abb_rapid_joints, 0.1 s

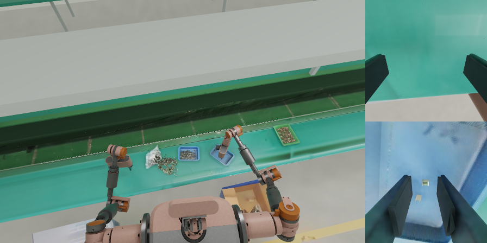R joints 146 -75 -123 -67 37 110 -36, 521 -286 19, 1 0 -100, 87 -50 1, 25. L joints -114 -85 104 -109 -13 132 -19, 446 409 87, -2 0 -100, -1 -100 0, 78. Camera -81 31 1386, 56 -3 -83, -9 -100 -2
T_ROB_R: MoveAbsJ [145.7,-75.2,-123.4,-66.8,37.5,110.0,-35.6], vmax, fine, tool0;
T_ROB_R: g_MoveTo 24.7;
T_ROB_L: MoveAbsJ [-113.6,-85.2,103.8,-109.4,-13.4,132.0,-19.1], vmax, fine, tool0;
T_ROB_L: g_MoveTo 78.0;

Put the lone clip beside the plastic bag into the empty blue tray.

T_ROB_R: MoveAbsJ [146.1,-75.3,-122.9,-67.4,37.6,111.1,-35.0], vmax, fine, tool0;
T_ROB_R: g_MoveTo 24.1;
